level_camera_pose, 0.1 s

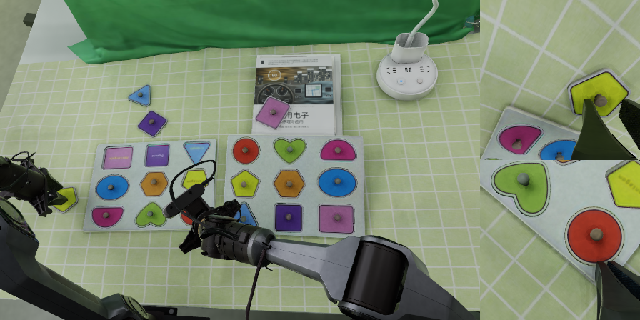R -173 818 231, -30 88 36, 77 0 64, 4. L -525 809 306, 14 99 9, -49 -1 87, 31. Camera 837, -11 90 41, 99 12 0
R457705308470588536577500564004 L369702326514599509451499587031

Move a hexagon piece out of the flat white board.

R458706308472589535577500563004 L372692327507599511477491597032
